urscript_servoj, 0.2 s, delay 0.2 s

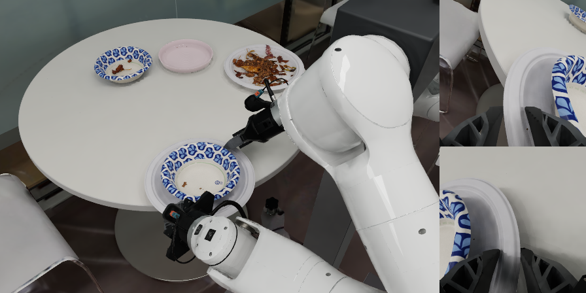R joints -106 -64 50 -126 59 30 -44, 312 22 43, 60 41 -69, 14 -90 -42, 17. L joints 149 -66 -104 -126 -53 15 -1, 277 262 44, 81 -18 -57, 10 -90 42, 19. Camera -126 576 764, 45 -54 -71, -77 -64 0
servoj([-1.8464, -1.1139, 0.8683, -2.1923, 1.0218, 0.5221, -0.7646]) # right
rq_move(195) # right
servoj([2.6084, -1.1577, -1.8130, -2.1934, -0.9227, 0.2595, -0.0234]) # left
rq_move(188) # left

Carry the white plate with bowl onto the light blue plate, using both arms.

servoj([-1.8499, -1.1004, 0.8649, -2.1875, 1.0088, 0.5021, -0.7362]) # right
rq_move(155) # right
servoj([2.6055, -1.1586, -1.8084, -2.1843, -0.9190, 0.2485, -0.0319]) # left
rq_move(135) # left
